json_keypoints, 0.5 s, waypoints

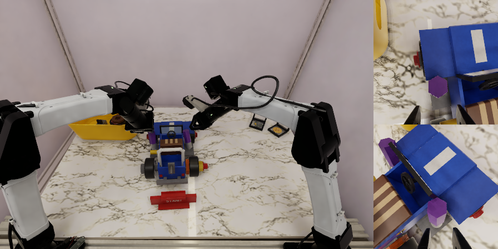R 414 -33 150, 24 60 -77, 81 -55 -17, 22. L 390 154 149, 45 -16 -88, -6 -99 15, 39. Camera -161 -1 647, 76 0 -65, 0 -100 1
{"right": {"points": [385.0, -104.4, 242.2, 396.9, -21.4, 153.9, 431.0, -44.6, 146.6]}, "left": {"points": [335.8, 173.1, 254.3, 388.1, 124.4, 153.5, 391.8, 182.8, 144.6]}}

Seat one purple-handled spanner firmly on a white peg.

{"right": {"points": [385.8, -82.3, 221.5, 392.6, 1.6, 131.2, 438.5, -32.3, 121.6]}, "left": {"points": [345.8, 169.7, 232.7, 400.0, 119.7, 133.4, 403.9, 178.6, 123.9]}}
